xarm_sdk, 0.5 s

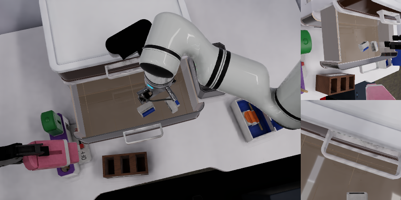R 387 -37 227, 12 -2 -99, 36 -93 6, 54. L 278 231 335, -1 -71 -70, -1 -70 71, 33. Camera 159 27 978, 27 -6 -96, -21 -98 0
right.set_servo_cartesian([387.2, -36.6, 227.0, 176.5, -6.2, 21.5])
right.set_gripper_position(736)
left.set_servo_cartesian([278.3, 231.2, 335.1, 134.5, 0.1, -0.7])
left.set_gripper_position(448)

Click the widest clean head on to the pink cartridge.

right.set_servo_cartesian([375.0, -8.2, 226.3, 174.7, -6.7, 19.1])
left.set_servo_cartesian([278.4, 231.0, 335.1, 134.5, 0.1, -0.7])
left.set_gripper_position(7)
